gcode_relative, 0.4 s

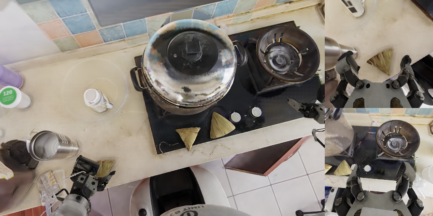R 332 -476 209, 82 7 -57, 9 -100 0, 104. L 281 263 70, 65 -31 -69, -57 -80 -18, 119. Camera 248 24 863, 23 -6 -97, -24 -97 0

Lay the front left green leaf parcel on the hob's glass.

T1 G91 G1 X0.0 Y0.0 Z0.0 A0.0 B0.0 C0.0 S104.2
T2 G91 G1 X-0.9 Y9.3 Z0.9 A0.8 B-0.3 C1.7 S119.9
